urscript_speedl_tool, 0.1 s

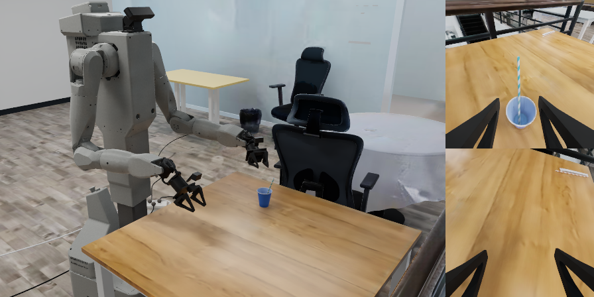R -101 774 1438, 66 60 -45, -45 -16 -88, 89. L 190 731 1768, 29 31 -90, -95 0 -31, 49. Base. Camera 922, 0 34 94, 100 0 0

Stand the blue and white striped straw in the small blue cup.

halt
